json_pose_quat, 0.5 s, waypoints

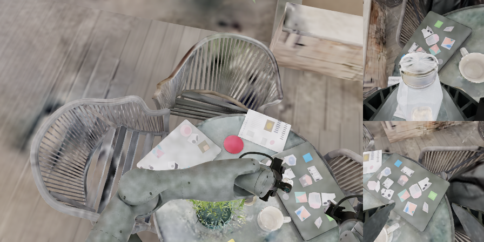R 317 -534 277, 51 -28 -81, -48 -88 0, 82. L 412 -331 260, 29 -55 -79, -84 24 -48, 49. Camera 55 -16 1313, 46 3 -89, 11 -99 2
{"right": {"position": [0.317, -0.534, 0.277], "rotation": [0.076, 0.923, -0.234, 0.295], "gripper": 0.082}, "left": {"position": [0.412, -0.331, 0.260], "rotation": [0.032, 0.522, -0.788, 0.326], "gripper": 0.049}}

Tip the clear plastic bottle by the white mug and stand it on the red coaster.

{"right": {"position": [0.317, -0.534, 0.278], "rotation": [0.076, 0.924, -0.234, 0.294]}, "left": {"position": [0.401, -0.340, 0.256], "rotation": [-0.007, 0.479, -0.813, 0.332], "gripper": 0.035}}
